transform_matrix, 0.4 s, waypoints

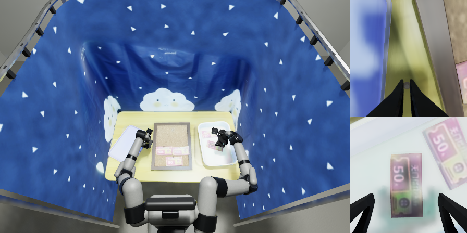R 503 -337 92, 14 40 -91, 94 -35 -1, 76. L 503 193 27, 13 -6 -99, -33 -94 1, 8. Camera -112 -25 1343, 56 0 -83, -2 -100 -1
right matrix: 0.319 0.937 0.141 0.503 0.848 -0.349 0.398 -0.337 0.422 -0.008 -0.907 0.092; gripper: 0.076
left matrix: 0.936 -0.328 0.126 0.503 -0.323 -0.945 -0.055 0.193 0.138 0.011 -0.990 0.027; gripper: 0.008

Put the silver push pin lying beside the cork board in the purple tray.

right matrix: 0.319 0.936 0.145 0.503 0.848 -0.351 0.397 -0.337 0.422 -0.004 -0.907 0.092
left matrix: 0.794 -0.584 0.168 0.517 -0.572 -0.811 -0.122 0.253 0.207 0.001 -0.978 0.041; gripper: 0.001
